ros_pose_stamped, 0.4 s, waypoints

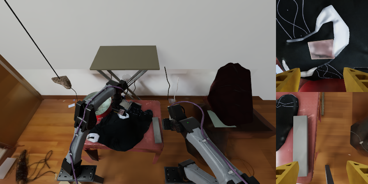R 246 -249 148, 49 2 -87, 5 -100 1, 61. L 410 96 73, -1 0 -100, -92 38 0, 54. Camera -91 -66 830, 66 3 -75, 2 -100 -2
right_pose: {position: {x: 0.2456, y: -0.2488, z: 0.1481}, orientation: {x: -0.967, y: -0.024, z: -0.252, w: 0.003}}
right_gripper: {position: 0.0609}
left_pose: {position: {x: 0.4100, y: 0.0962, z: 0.0733}, orientation: {x: 0.555, y: -0.832, z: 0.000, w: 0.003}}
left_gripper: {position: 0.0542}

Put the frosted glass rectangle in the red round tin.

right_pose: {position: {x: 0.2457, y: -0.2488, z: 0.1484}, orientation: {x: -0.967, y: -0.024, z: -0.253, w: 0.004}}
right_gripper: {position: 0.0619}
left_pose: {position: {x: 0.4073, y: 0.0942, z: 0.0601}, orientation: {x: 0.580, y: -0.810, z: 0.027, w: 0.085}}
left_gripper: {position: 0.0537}
